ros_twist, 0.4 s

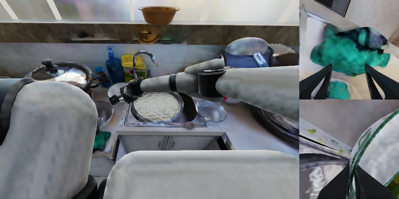R 536 193 49, 36 26 -90, 73 52 45, 7. L 292 341 33, 1 0 -100, -42 91 0, 65. Base. Camera 64 60 533, 70 -1 -72, -1 -100 1

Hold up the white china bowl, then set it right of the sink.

right_twist: {linear: {x: -0.042, y: -0.077, z: 0.045}, angular: {x: -0.02, y: 0.11, z: 0.45}}
right_gripper: {position: 0.000}
left_twist: {linear: {x: 0.000, y: 0.000, z: 0.001}, angular: {x: 0.00, y: 0.00, z: 0.00}}
left_gripper: {position: 0.065}
cmd_vel: {linear: {x: 0.000, y: 0.000}, angular: {z: 0.003}}
